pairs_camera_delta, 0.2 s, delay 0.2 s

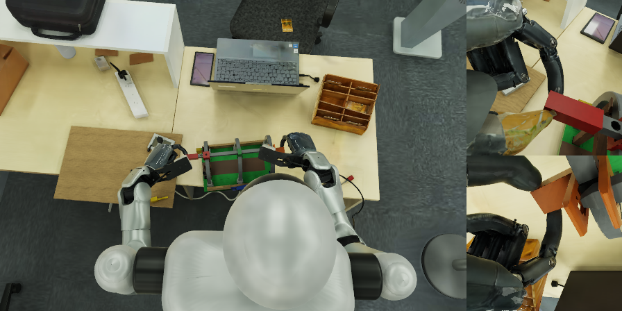R 171 -13 1258, -32 22 92, -8 -97 21, 20, tips 29 114 123, 18 142 135, 2 107 74, -19 110 78, -39 109 74. L -157 7 1225, 69 16 70, 11 94 -32, 15, tips 56 -116 111, 56 -139 127, 28 -105 67, 7 -114 72, -12 -119 68. Camera 1323, 0 -33 -94

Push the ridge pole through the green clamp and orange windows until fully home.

R: position x=+0 y=+0 z=+0 rotation rx=+0.0 ry=+0.1 rz=+0.0 grip=-20 thumb thumb_x=+0 thumb_y=+0 thumb_z=+0 index index_x=+0 index_y=+0 index_z=+0 | L: position x=+8 y=-1 z=+0 rotation rx=+0.0 ry=+0.1 rz=+0.1 grip=-15 index index_x=+0 index_y=-1 index_z=+0
